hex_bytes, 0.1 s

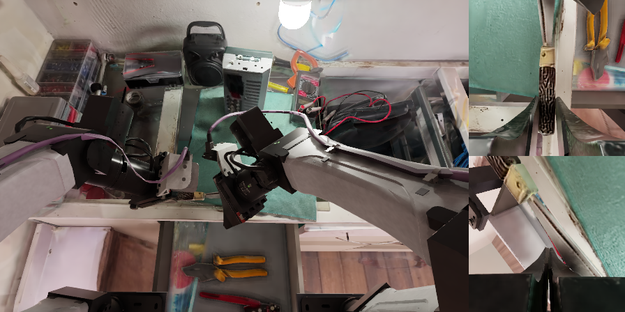R -16 538 95, -60 77 -20, 59 60 55, 0. L -125 511 143, 64 77 -1, 0 -1 -100, 18. Camera 568, 0 91 41, 100 0 0

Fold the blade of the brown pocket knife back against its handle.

8A0843802800800800FFF800800800800800800FFF
